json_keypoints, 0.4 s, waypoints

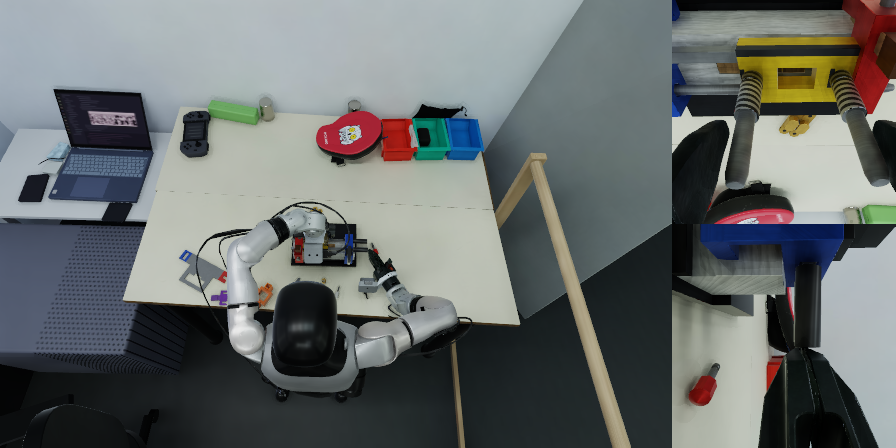R 318 -154 77, 86 51 -5, 5 2 100, 0. L 338 14 136, 26 1 -96, -2 100 0, 79. Camera -155 -40 1126, 48 0 -88, 3 -100 2
{"right": {"points": [214.9, -214.5, 82.5, 317.7, -153.7, 66.8, 318.6, -153.4, 86.8]}, "left": {"points": [306.6, 12.5, 252.1, 337.1, 63.3, 136.6, 339.1, -36.0, 136.1]}}

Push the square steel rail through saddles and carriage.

{"right": {"points": [216.5, -207.5, 85.3, 318.2, -144.7, 70.5, 319.1, -144.7, 90.5]}, "left": {"points": [306.2, 13.2, 251.6, 336.1, 64.1, 135.7, 339.5, -35.9, 135.9]}}
